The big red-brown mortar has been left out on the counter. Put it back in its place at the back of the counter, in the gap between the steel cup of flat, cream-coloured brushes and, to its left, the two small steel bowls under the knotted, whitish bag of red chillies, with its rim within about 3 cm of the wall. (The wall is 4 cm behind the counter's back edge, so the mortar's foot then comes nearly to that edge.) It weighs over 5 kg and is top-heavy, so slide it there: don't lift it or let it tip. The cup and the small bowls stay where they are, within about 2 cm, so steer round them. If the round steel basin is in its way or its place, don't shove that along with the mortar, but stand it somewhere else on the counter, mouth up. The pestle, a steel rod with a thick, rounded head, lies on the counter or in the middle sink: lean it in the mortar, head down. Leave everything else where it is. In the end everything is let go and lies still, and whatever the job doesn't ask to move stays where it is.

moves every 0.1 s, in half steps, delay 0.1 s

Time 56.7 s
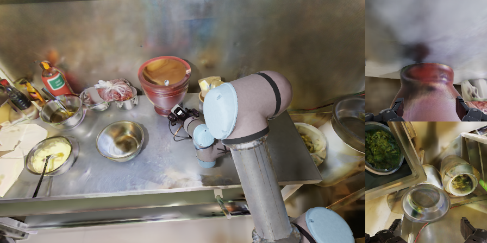C552 R748598326518587547405502532087 L492690422464545582408500460079

L501492497
L500494500
hold
hold
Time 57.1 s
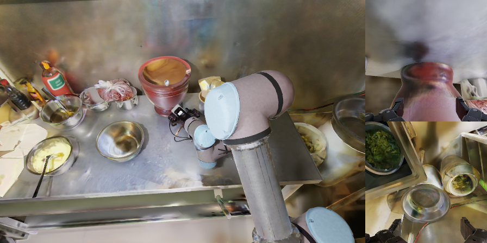C552 R748598326518587547405502532087 L492689421464545582408500460079

hold
hold
hold
hold
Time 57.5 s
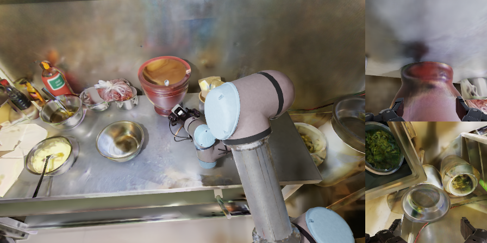C552 R748598326518587547405502532087 L492689421464545582408500460079

hold
hold
hold
hold
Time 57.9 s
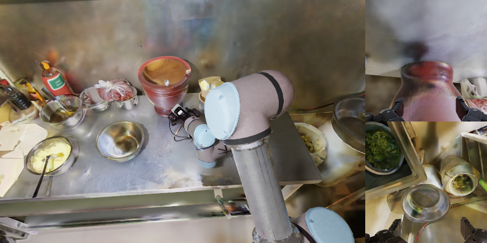C552 R748598326518587547405502532087 L492689422464545582408500460079

hold
hold
hold
hold
